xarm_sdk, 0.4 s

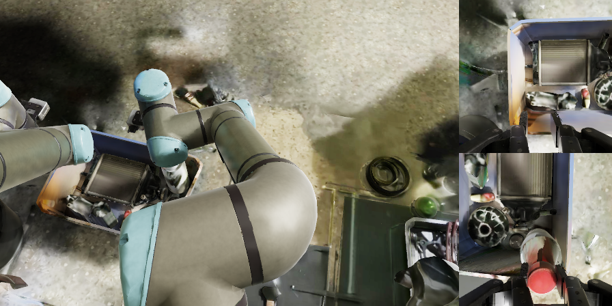R 629 233 242, 0 0 -100, 100 -8 0, 34. L 528 526 301, 3 4 -100, -11 -99 -4, 30. Camera 182 -8 1219, 44 8 -89, 18 -98 0
right.set_servo_cartesian([628.9, 232.5, 242.0, -179.8, 0.2, 85.2])
right.set_gripper_position(330)
left.set_servo_cartesian([528.4, 525.8, 301.0, -177.6, -1.5, -6.3])
left.set_gripper_position(290)

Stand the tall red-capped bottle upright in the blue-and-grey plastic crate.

right.set_servo_cartesian([629.9, 232.5, 238.7, -179.9, 0.1, 85.1])
right.set_gripper_position(0)
left.set_servo_cartesian([528.5, 525.8, 301.2, -177.5, -1.4, -6.2])
